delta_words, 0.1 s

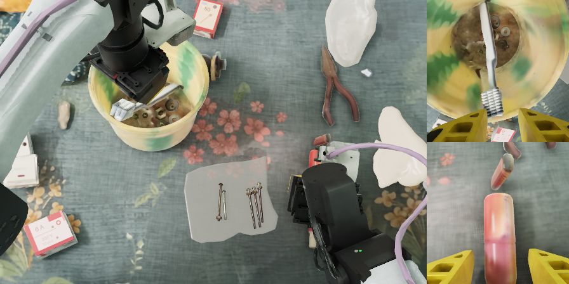R 222 824 243, 8 74 67, 99 -1 -11, 45. L -61 665 333, 8 100 1, 76 -6 -65, 25. Camera 850, 6 93 35, 100 -7 0

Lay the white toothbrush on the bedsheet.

R near 1 tipaway 0 open 1 L left 10 down 10 away 3 tipnear 1 ccw 1 tipleft 5 open 1
